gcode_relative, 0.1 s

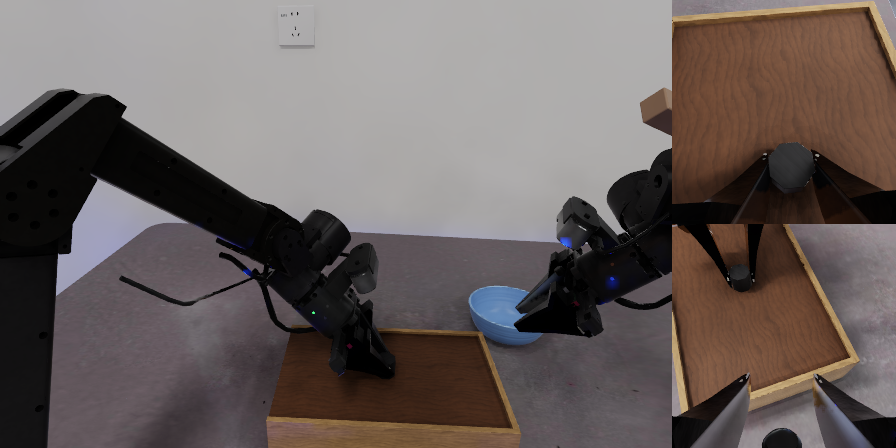R 306 -172 166, 18 68 -71, 97 -25 0, 39. L 295 -6 84, 1 -70 -71, -100 -3 2, 24. Camera -195 -17 478, 92 14 -38, 15 -99 0

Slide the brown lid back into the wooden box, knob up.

T1 G91 G1 X0.0 Y0.0 Z0.0 A0.0 B0.0 C0.0 S39.7
T2 G91 G1 X3.0 Y0.1 Z0.1 A0.0 B-0.2 C-0.2 S11.3
